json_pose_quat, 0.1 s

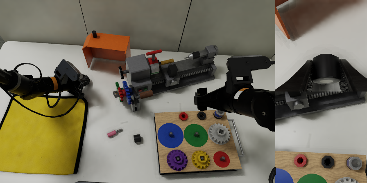R 300 -246 212, 57 14 -81, 17 -98 -5, 92. L 452 183 19, 58 -58 -58, -70 -71 0, 24. Camera 6 -54 708, 51 3 -86, 6 -100 0
{"right": {"position": [0.300, -0.246, 0.212], "rotation": [0.051, -0.949, -0.073, -0.303], "gripper": 0.092}, "left": {"position": [0.452, 0.183, 0.019], "rotation": [0.176, 0.821, -0.337, 0.425], "gripper": 0.024}}

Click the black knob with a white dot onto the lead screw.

{"right": {"gripper": 0.093}, "left": {"position": [0.432, 0.164, 0.047], "rotation": [0.180, 0.798, -0.385, 0.427], "gripper": 0.000}}
